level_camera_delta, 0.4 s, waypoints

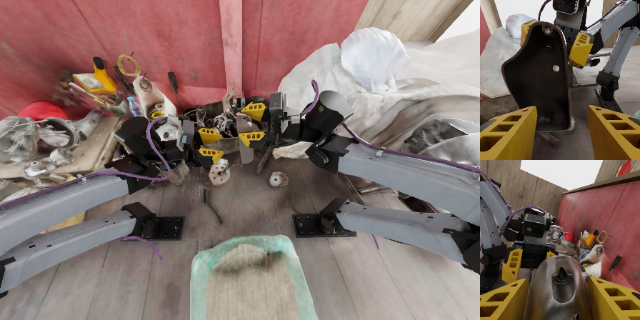R 9 256 275, -99 -9 6, 9 -33 94, 55. L -64 313 255, 99 -1 14, 14 7 -99, 48. Camera 618, -1 84 54, 100 1 0

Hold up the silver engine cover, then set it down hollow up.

R506479492511499507459 L501497494503503498499
